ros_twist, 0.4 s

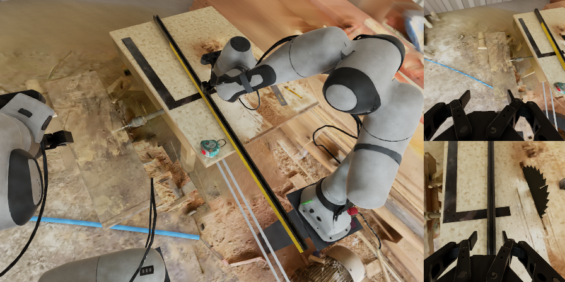R 609 -156 120, 30 3 -95, 6 -100 -2, 62. L 344 449 397, 47 1 -88, -1 -100 -1, 88. Camera -75 253 992, 43 -30 -85, -39 -91 12

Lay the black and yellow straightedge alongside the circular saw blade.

right_twist: {linear: {x: -0.012, y: 0.000, z: -0.080}, angular: {x: 0.00, y: 0.00, z: 0.00}}
right_gripper: {position: 0.062}
left_twist: {linear: {x: 0.000, y: 0.000, z: 0.000}, angular: {x: 0.00, y: 0.00, z: 0.00}}
left_gripper: {position: 0.088}
